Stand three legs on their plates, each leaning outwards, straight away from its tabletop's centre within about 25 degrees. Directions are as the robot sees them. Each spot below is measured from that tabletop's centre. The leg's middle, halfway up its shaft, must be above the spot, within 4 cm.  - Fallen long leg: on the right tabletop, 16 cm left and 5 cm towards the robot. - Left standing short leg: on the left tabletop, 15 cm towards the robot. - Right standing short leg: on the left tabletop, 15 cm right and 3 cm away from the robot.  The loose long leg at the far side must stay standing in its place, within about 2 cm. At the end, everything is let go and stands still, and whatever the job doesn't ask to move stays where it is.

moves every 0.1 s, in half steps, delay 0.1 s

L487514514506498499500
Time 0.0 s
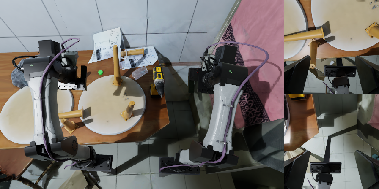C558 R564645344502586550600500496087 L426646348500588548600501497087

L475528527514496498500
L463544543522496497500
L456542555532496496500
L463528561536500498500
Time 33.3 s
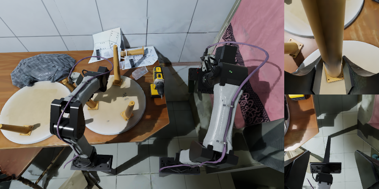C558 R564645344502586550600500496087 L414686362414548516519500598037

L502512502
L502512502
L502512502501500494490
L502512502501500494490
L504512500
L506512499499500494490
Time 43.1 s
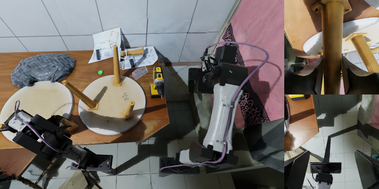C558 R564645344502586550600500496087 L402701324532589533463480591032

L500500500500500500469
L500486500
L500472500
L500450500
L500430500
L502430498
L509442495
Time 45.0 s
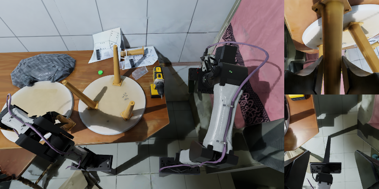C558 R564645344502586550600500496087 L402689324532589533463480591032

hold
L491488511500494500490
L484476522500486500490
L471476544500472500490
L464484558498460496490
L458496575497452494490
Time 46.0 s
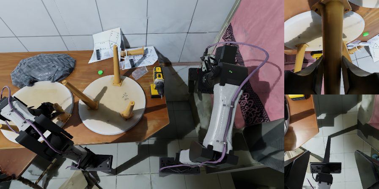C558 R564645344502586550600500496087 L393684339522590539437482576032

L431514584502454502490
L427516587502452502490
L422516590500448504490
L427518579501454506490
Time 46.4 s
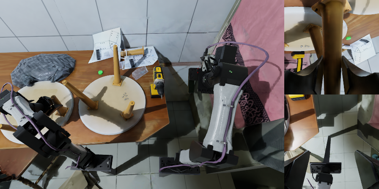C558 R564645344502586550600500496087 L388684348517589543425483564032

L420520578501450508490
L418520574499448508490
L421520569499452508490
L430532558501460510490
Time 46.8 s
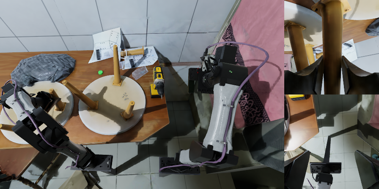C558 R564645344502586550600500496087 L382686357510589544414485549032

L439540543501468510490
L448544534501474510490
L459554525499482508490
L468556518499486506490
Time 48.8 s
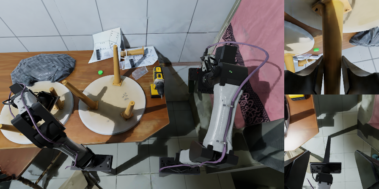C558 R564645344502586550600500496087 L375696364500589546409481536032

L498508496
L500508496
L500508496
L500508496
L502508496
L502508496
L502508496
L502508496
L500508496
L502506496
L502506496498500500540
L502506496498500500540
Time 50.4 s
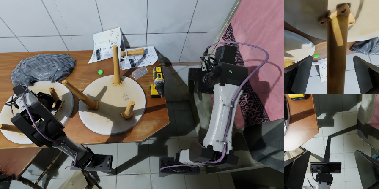C558 R564645344502586550600500496087 L375702362500591541408484535086

L499466512510502503500
L499466512510502503500
L499468512510502503500
L502458500508502501500
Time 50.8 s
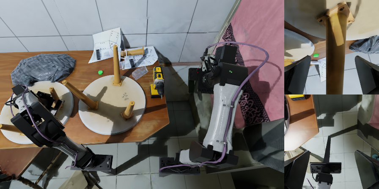C558 R564645344502586550600500496087 L374698363498590544408481535086

L502452486
L504438465
L506430449
L508436443495502494500
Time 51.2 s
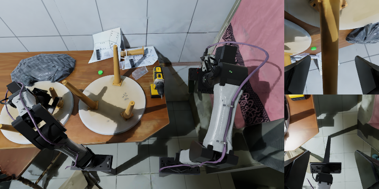C558 R564645344502586550600500496087 L373686360495588548409477533086

L514446446493504495500
L519472458493506493500
L520490465493506491500
L515502474493506491500
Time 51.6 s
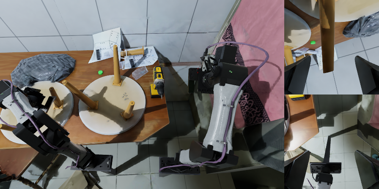C558 R564645344502586550600500496087 L374679356496588547409478534086

L510506481495504494500
L509508487496504496500
L507510487496504496500
L507510487496504496500
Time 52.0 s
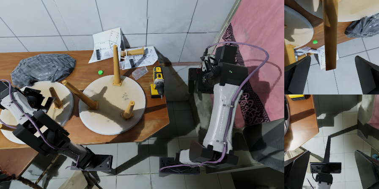C558 R564645344502586550600500496087 L374679355497588546409479535086

L507508489496502496500
L505508491
L503506494
L502506496
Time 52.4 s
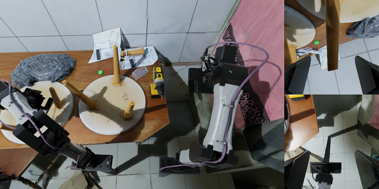C558 R564645344502586550600500496087 L375680354498589545409480536086

L500504496
L500504498
L500504500
L500504500
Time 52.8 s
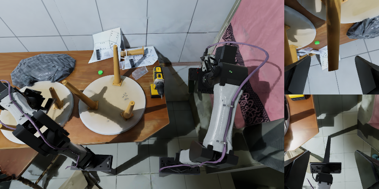C558 R564645344502586550600500496087 L375680354498589545409480536086

hold
hold
hold
hold
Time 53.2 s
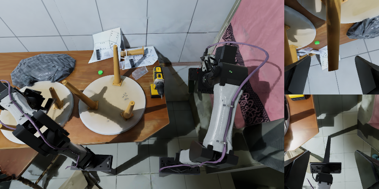C558 R564645344502586550600500496087 L375680354498589545409480536086

hold
hold
hold
hold
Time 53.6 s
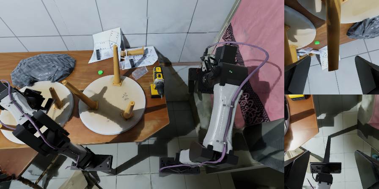C558 R564645344502586550600500496087 L375680354498589545409480536086

hold
hold
hold
hold
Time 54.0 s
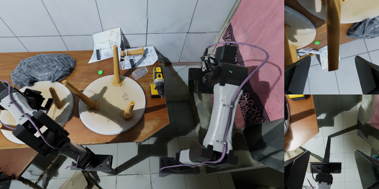C558 R564645344502586550600500496087 L375680354498589545409480536086

done
